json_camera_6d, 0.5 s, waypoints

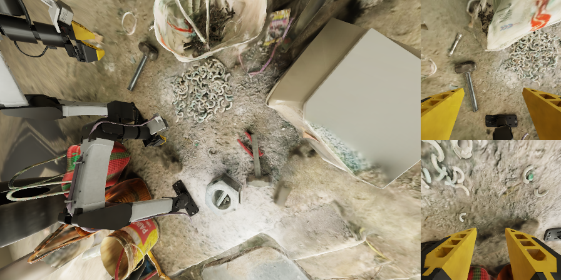R -236 -29 581, 38 1 93, 47 86 -20, 46. L -435 -366 455, 67 -32 67, 58 79 -20, 94. Camera 573, -37 1 -93
{"right": {"position": [-0.236, -0.029, 0.581], "rotation": [0.800, -0.509, -0.319, 0.468, 0.861, -0.199], "gripper": 0.046}, "left": {"position": [-0.435, -0.366, 0.455], "rotation": [0.468, -0.523, -0.712, 0.576, 0.792, -0.203], "gripper": 0.094}}

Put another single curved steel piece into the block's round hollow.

{"right": {"position": [-0.295, -0.105, 0.657], "rotation": [0.821, -0.470, -0.323, 0.439, 0.883, -0.169], "gripper": 0.046}, "left": {"position": [-0.435, -0.366, 0.455], "rotation": [0.468, -0.522, -0.713, 0.575, 0.792, -0.203], "gripper": 0.094}}
